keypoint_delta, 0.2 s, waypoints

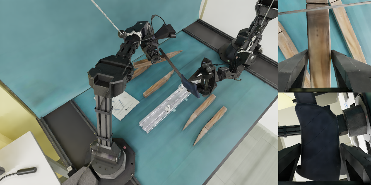R 216 614 454, -96 4 -29, 11 96 -25, 47. L 68 634 624, 27 96 8, 32 -1 -95, 27. Camera 792, 0 83 56, 100 0 0

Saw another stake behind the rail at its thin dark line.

R504488500505543487495459509 L500500500491501525508500474
